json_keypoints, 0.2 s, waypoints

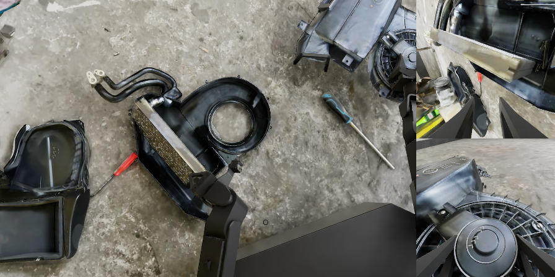R 532 -465 191, 85 -42 -33, -46 -89 -4, 67. L 419 215 182, 56 38 -74, -67 -32 -67, 29. Camera 373 196 1465, 11 -4 -99, -34 -94 0
{"right": {"points": [430.1, -415.3, 230.9, 551.5, -426.7, 193.1, 511.8, -504.1, 189.4]}, "left": {"points": [352.0, 169.3, 270.7, 402.9, 206.6, 165.7, 435.8, 222.6, 198.9]}}

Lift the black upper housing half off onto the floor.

{"right": {"points": [431.5, -451.6, 229.5, 541.4, -489.6, 191.9, 518.1, -529.2, 191.9]}, "left": {"points": [358.6, 165.4, 273.3, 397.9, 191.4, 154.1, 452.6, 230.2, 214.9]}}
